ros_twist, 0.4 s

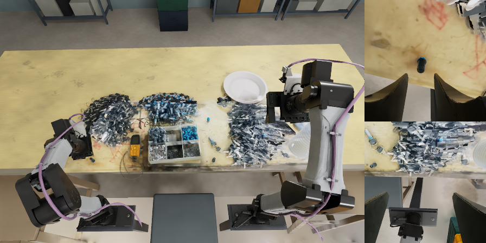R 276 -353 315, 46 2 -89, 1 -100 -1, 87. L 255 438 65, 36 12 -92, 25 -97 -3, 35. Camera -86 -16 895, 53 1 -85, -1 -100 -2

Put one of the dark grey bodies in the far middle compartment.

right_twist: {linear: {x: 0.000, y: 0.000, z: 0.000}, angular: {x: 0.00, y: 0.00, z: 0.00}}
right_gripper: {position: 0.087}
left_twist: {linear: {x: -0.008, y: 0.004, z: -0.082}, angular: {x: -0.15, y: 0.28, z: 0.01}}
left_gripper: {position: 0.035}
